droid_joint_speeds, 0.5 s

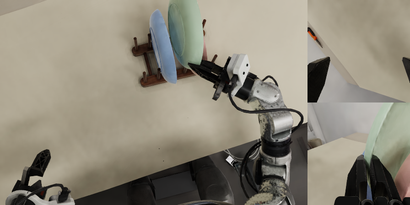R joints -23 -25 -19 -21 36 45 43, 335 -111 198, 67 74 0, 73 -67 -13, 5. L joints 30 66 58 -25 10 -37 -70, 206 267 151, 63 -15 -76, -60 52 -60, 84. Camera 147 31 836, 20 -6 -98, -27 -96 0

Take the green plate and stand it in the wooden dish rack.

[0.14, 0.08, 0.13, 0.25, -0.15, -0.27, 0.13, 1.00, 0.00, 0.00, 0.00, 0.00, 0.00, 0.00, 0.00, 0.00]
